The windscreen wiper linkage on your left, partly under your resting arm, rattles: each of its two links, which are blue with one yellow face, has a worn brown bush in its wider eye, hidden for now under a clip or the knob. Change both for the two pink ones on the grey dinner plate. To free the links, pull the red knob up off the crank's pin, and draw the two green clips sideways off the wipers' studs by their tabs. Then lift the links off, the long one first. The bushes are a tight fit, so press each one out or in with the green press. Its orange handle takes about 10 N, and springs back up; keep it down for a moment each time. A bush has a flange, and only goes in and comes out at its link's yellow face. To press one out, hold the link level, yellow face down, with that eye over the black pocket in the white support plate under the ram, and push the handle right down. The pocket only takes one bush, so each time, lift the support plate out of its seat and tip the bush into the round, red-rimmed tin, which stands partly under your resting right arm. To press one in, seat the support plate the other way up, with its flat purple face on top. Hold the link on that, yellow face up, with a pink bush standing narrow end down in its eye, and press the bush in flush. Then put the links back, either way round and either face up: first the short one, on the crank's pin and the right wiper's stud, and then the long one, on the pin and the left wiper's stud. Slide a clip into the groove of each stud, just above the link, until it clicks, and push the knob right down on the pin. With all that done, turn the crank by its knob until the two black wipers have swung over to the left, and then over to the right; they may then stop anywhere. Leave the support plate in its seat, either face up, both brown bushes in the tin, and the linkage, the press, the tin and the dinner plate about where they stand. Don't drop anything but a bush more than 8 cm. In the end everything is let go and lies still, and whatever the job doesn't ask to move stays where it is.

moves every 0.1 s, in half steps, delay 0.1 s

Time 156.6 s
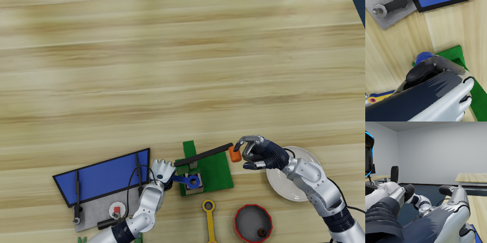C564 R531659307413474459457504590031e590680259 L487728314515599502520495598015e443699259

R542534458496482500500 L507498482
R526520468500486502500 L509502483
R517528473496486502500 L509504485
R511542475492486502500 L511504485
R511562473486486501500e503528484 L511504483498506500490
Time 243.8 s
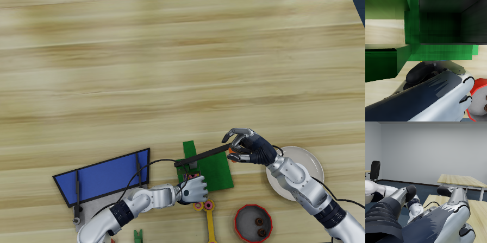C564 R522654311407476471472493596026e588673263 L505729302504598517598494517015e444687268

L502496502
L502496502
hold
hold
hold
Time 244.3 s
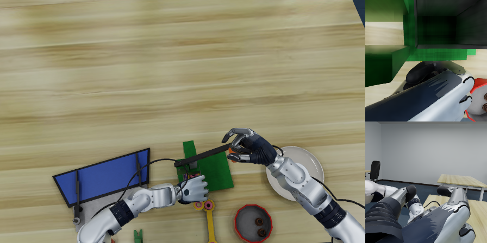C564 R522654311407476471472493596026e588673263 L506728302504598518598493517015e445687268

hold
L500504502496500500490
L500506502494498500490
R498528502496500496500 L498510502494498500490
R496558502492500492500 L496512500
R496556502492500492500 L496510498
R494560502494498492500 L498508496
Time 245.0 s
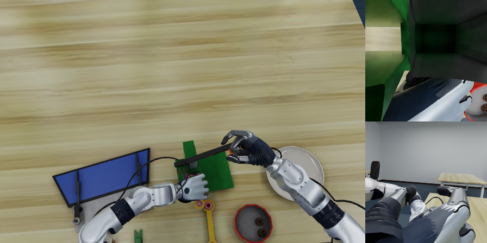C564 R522659312407477472472496596026e588674263 L506729303505599516598493518015e445688269

R492574502489498489500 L498508496
R494564502489498491500 L498508496
R494564502491500488500 L498506498
R492574502489498489500 L498504498
R494564502491500488500
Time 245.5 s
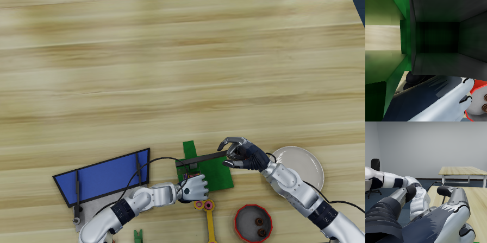C564 R521671312406481473472503596026e588678264 L506729303504599515598493518015e445688269

R498554502494500492500
R500548502
R500554502
R502554500
R502544500496500496500
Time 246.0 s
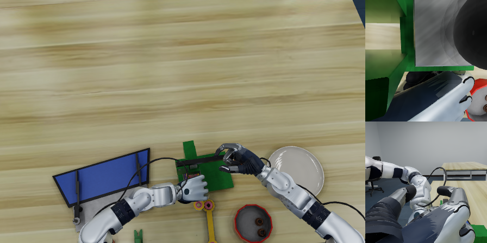C564 R520680312406482472471504596026e587682264 L506730302504599515598493518015e445688269

R502550502492500492500
R502552502492502492500
R502544500494500496500e498526496
R502530500
R500532500494500494500
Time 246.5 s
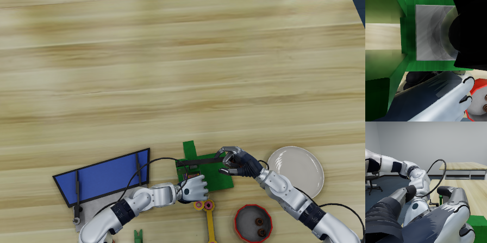C564 R520686312406482472471503596026e586686265 L506730302504599515598493518015e445688269

R500538500492500492500
R500544500490502493500
R500548502488502493500
R500554502488502493500
R502552502485502491500
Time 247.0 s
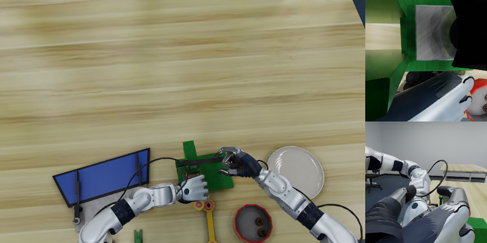C564 R520686312406481471470499596026e586687265 L506730302504599515598493518015e445688269

R502550502483502491500
R502550502481502489500
R502550502481502489500
R502550502481502489500
R502550502481502489500
R502550502481502489500
R502550502481502489500
R502550502481502489500
R502550502481502489500
R502548502481502489500
R502520502481502489500
R502490502481502489500
R502474500483502489500
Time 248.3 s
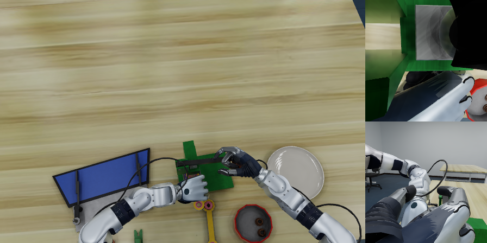C564 R520686313405484473472503596027e586686265 L506730302504599515598493518015e445688269

R502450496492500496500
R502426496500498504500
R502428496
R506428496503500510500
R508426494507500514500
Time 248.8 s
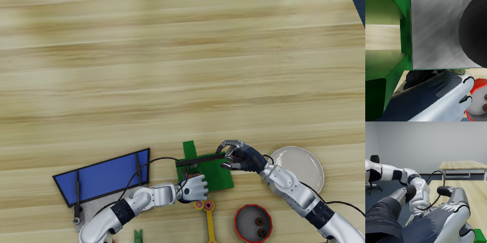C564 R520675313405484473472505596027e588680264 L506729302504599515598493518015e445688269

R506446494507500510500
R504452496504500508500
R504454496504500506500
R506446496506500508500
R508448496506500508500
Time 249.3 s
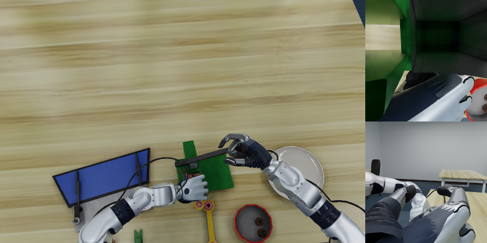C564 R521663312406478472472498596027e588676264 L506729302504599515598493518015e445688269

R506450498506500508500 L500496500
R506452496506500508500 L500490500
R514462503511504509500 L502486492
R523470509515506509500 L503486482
R543490520517508509500 L508488465
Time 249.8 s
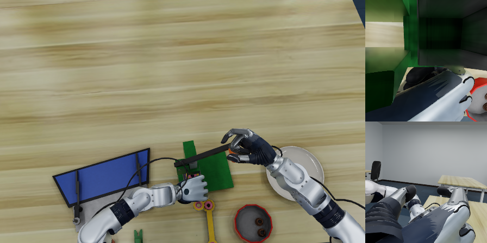C564 R522653311408475471472491596027e588675264 L506729301504599514598494518015e445687268

R557510525515510509500e506528492 L511492453
R564530529510510507500e507534490 L517496441502498500490
R563528525512510507500 L518498435504496498490
R561534519514512505500 L506492460510486493490
R563544519512512505500 L493482486514478491490
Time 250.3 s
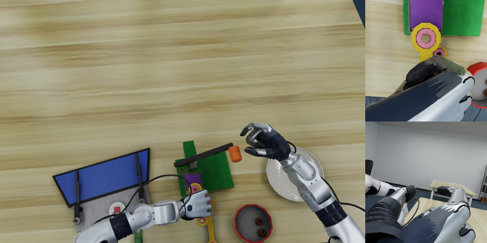C564 R534658317408471475479483596027e589680262 L508729290504599513598493521015e441689263

R555542513510512503500 L486478505516474491490
R553546509508512502500 L479478515516476491490
R552554507508514502500 L469482524514476493490
R556560507508514502500 L460482532514474493490
R540542504506510500500 L473488522510482493490
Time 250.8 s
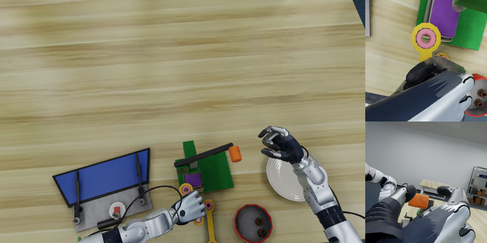C564 R547671320407468483491477597027e589686259 L502725292506597523590485540015e437689256

R538544498506512498500 L475498519510482495490
R540554494506514498500 L473508520508478498490
R550568493506518500500 L461516522508472498490
R536546494506514498500 L473510518506480498490
R533546488506514498500 L473512518506480500490
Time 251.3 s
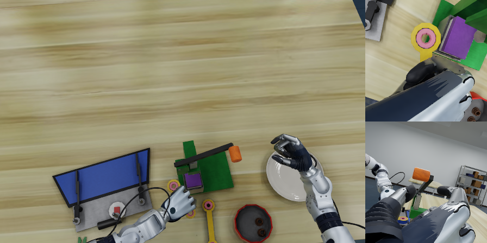C564 R556681320405469492500474597027e588692257 L496727295505596527583481553015e435689251

R537554484506516496500 L471516518504478502490e501520482
R545568481506520498500 L465522518504472502490e501524480
R533546486506514498500 L477512515504480502490
R531546480506516496500 L477506519504480504490
R535554474504520496500 L477508517502476502490
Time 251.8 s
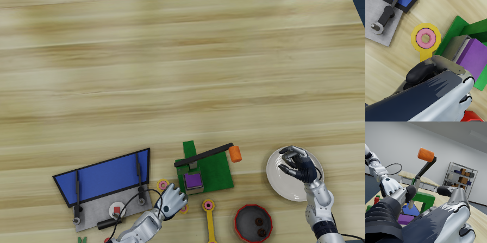C564 R563693317405470501511470595027e587699255 L490730298500596528573480566015e435692248

R540568470504524496500 L471510520500472502490
R529546478504518496500 L479506515500480502490
R517522489504510498500 L475502519498474504490
R506506494 L469502524496464504490
R502504496 L461498526496456504490
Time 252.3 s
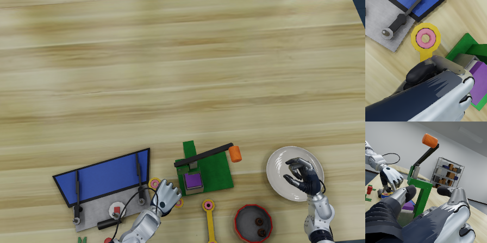C564 R568702313405471512522467592027e585704252 L485732302494597525559483579015e436694248

R502502496 L455494527496454504490
R502504496 L451490519496454504490
R502504496 L451490515496454504490
L448488507498454502490
L450488503500454500490
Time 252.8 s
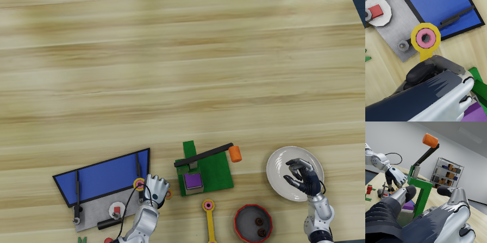C564 R568702312405471512522467592027e585704252 L474732305484598514526490596015e438698249

L446488495500452500490
L447488489500454500490
L447488481500454498490
L451488477502456496490e503514482
L467490484504470498490e503512484
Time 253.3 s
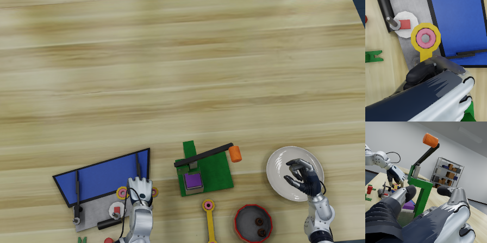C564 R568702312405471512522467592027e585704252 L462731302481598504490494599015e438699248

L475488485504476498490
L477486483504478498490
L479490479504478496490
L481492483504482498490
L487492489504488500490
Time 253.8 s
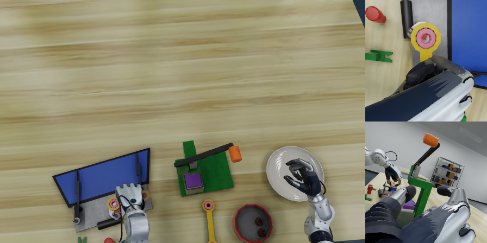C564 R568702312405471512522467592027e585704252 L458730298484599501474495596015e438700246

L491498490504488498490
L493502490504486496490
L493506490504482494490
L493508490502482496490
L493508490502484496490
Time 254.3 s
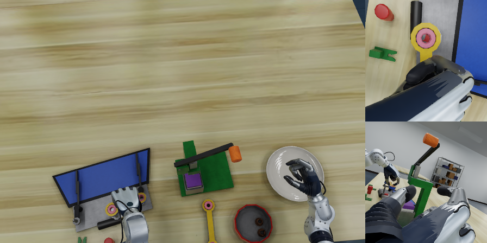C564 R568702312405471512522467592027e585704252 L456731296488599500462496592015e439702245

L496504492502490500490
L498500496
hold
hold
hold
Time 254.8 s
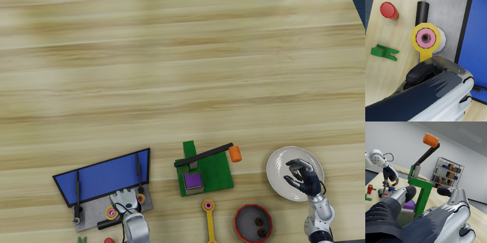C564 R568702312405471512522467592027e585704252 L456732295489599499457496590015e440703245

L500504500
L500508498
L500512500500498502490
L502512500
L500512500500496502490
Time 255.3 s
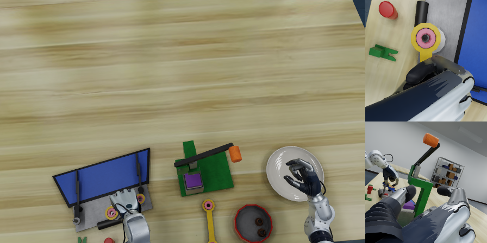C564 R568702312405471512522467592027e585704252 L456733295489599500456495590015e441705244

L498508502e512518493
L500510502500494502490e514518493
L498508504
L496506504502494504490
L496508502500494502490
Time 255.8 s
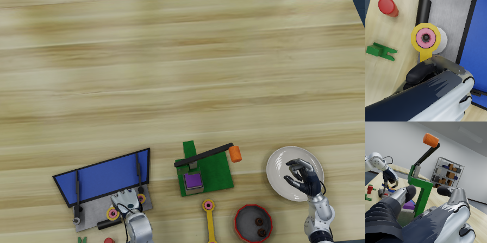C564 R568702312405471512522467592027e585704252 L455735296488599499453495588015e443707244

L496510502500494502490
L496512502500494502490
L498512502
L498512502
L500512500e509512489
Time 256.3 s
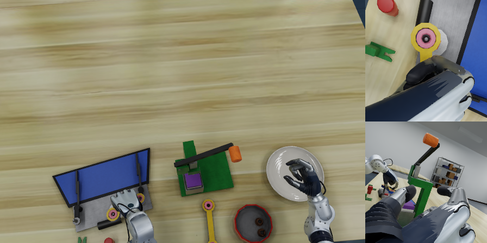C564 R568702312405471512522467592027e585704252 L455737296487599499449494586015e444709244

L502514498e509512489
L502512500498500502490
L500510500
L500512500
L500510500500502504490
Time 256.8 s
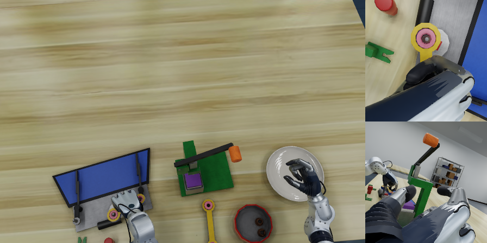C564 R568702312405471512522467592027e585704252 L455740296487599499449494586015e446711243

L504516498
L504518498498502504490
L502518500
L500500500500500500490
L500500500
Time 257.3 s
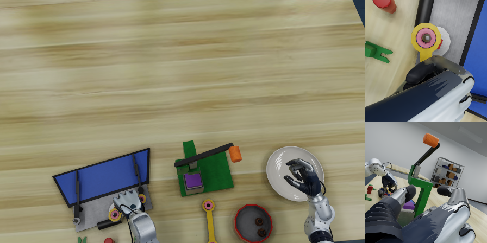C564 R568702312405471512522467592027e585704252 L455742296486599498449494586015e447712242

L502494500
hold
hold
L502486502
L502476502
L500470500
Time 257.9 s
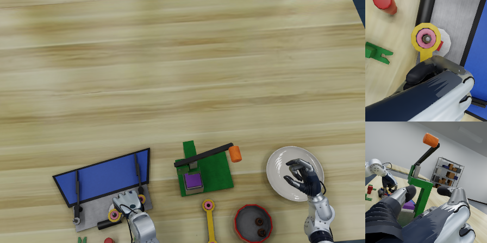C564 R568702312405471512522467592027e585704252 L455741296486599498448495585015e447712243

L500468500
L500468500
L502468500
L502470500
L500470500e502504496
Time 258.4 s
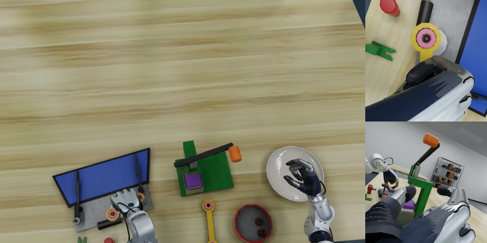C564 R568702312405471512522467592027e585704252 L455735296487599498448495585015e445710244

L500478500e504506492
L500488502
L500494502
hold
hold
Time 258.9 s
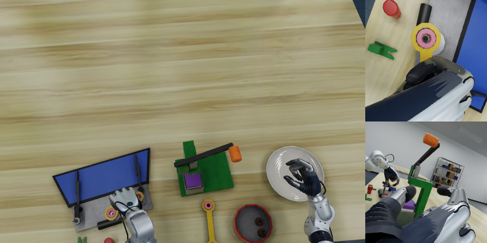C564 R568702312405471512522467592027e585704252 L455732296486599498448494585015e445710243

L504502498500508500490
L506504494500514500490
L508506492500518498490
L508508492498518496490
L506510496498510496490
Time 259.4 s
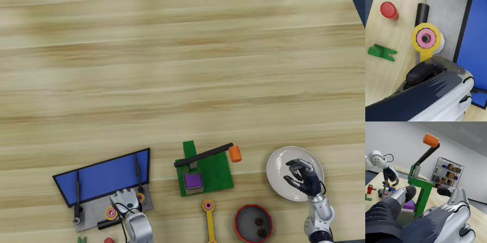C564 R568702312405471512522467592027e585704252 L455732295486599500455493589015e444709242

L504512498498502498490
L502512500500496500490
L498512502498494500490
L498510502498494500490
L498512502498494500490
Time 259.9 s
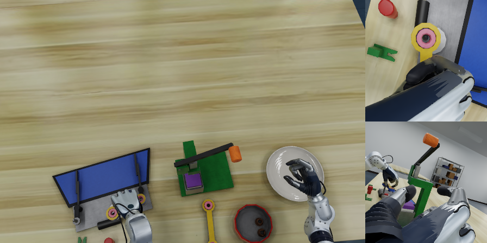C564 R568702312405471512522467592027e585704252 L456734296487599500455495589015e444710241

L498512502500494502490
L496514502500492502490
L496514500500494502490
L498516500
L498514500500498502490
